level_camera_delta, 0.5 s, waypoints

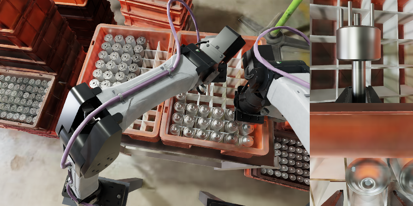R 212 574 173, 6 100 0, -18 2 -98, 40. L 123 543 309, 26 85 46, 96 -20 -17, 10. Camera 666, -9 93 35, 100 10 0

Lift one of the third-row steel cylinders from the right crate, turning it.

R520506498497500500499 L513518515506501498490
